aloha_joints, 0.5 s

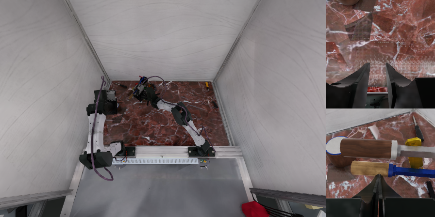R joints 46 144 112 27 -21 -1, 445 242 136, 39 92 -9, 92 -40 -2, 0. L joints 8 61 69 -63 5 7, 235 335 229, 57 1 -82, 1 -100 0, 21. Camera -178 4 964, 51 -1 -86, 0 -100 1
[0.144, 1.069, 1.213, -1.108, 0.082, 0.121, 0.24, 0.797, 2.518, 1.949, 0.464, -0.359, -0.016, 0.00]

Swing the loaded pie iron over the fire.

[0.144, 1.069, 1.213, -1.108, 0.082, 0.121, 0.23, 0.845, 2.663, 2.224, 0.350, -0.096, 0.004, 0.00]
